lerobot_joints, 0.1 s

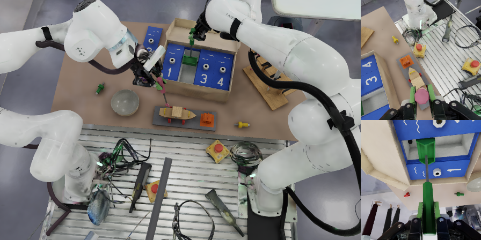R joints 29 -7 1 -119 31 129 113, 478 -32 266, 6 50 -86, -99 12 0, 19. L joints -99 -64 44 -145 14 121 49, 221 68 315, -23 -59 -77, -90 42 -6, 19. Camera -248 -25 1162, 37 1 -93, 8 -100 1
{"right_j1.pos": 29.4, "right_j2.pos": -6.5, "right_j3.pos": 0.7, "right_j4.pos": -118.5, "right_j5.pos": 31.1, "right_j6.pos": 128.7, "right_j7.pos": 112.7, "right_grip.pos": 23, "left_j1.pos": -99.1, "left_j2.pos": -63.7, "left_j3.pos": 43.7, "left_j4.pos": -145.3, "left_j5.pos": 14.1, "left_j6.pos": 121.3, "left_j7.pos": 49.2, "left_grip.pos": 23}

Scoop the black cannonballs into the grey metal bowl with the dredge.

{"right_j1.pos": 29.6, "right_j2.pos": -5.6, "right_j3.pos": 0.8, "right_j4.pos": -119.7, "right_j5.pos": 32.1, "right_j6.pos": 130.6, "right_j7.pos": 111.4, "right_grip.pos": 0, "left_j1.pos": -99.1, "left_j2.pos": -63.7, "left_j3.pos": 43.7, "left_j4.pos": -145.3, "left_j5.pos": 14.1, "left_j6.pos": 121.3, "left_j7.pos": 49.2, "left_grip.pos": 0}
